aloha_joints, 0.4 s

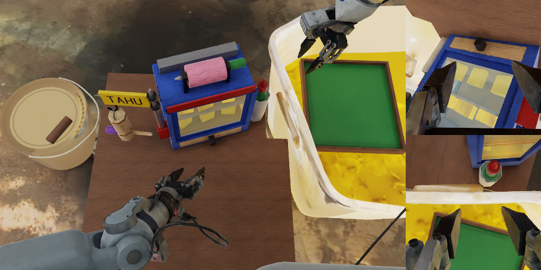R joints 50 64 -95 59 48 -2 -80, 583 -139 281, -10 29 -95, 95 31 -1, 46. L joints 39 -18 44 -136 89 10 44, 367 116 115, 69 -35 -63, 7 90 -42, 59. Camera 94 79 969, 40 1 -92, 4 -100 0
[0.676, -0.318, 0.761, -2.380, 1.553, 0.179, 0.762, 0.58, 0.871, 1.113, -1.653, 1.034, 0.836, -0.039, -1.391, 0.46]

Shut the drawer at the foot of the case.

done
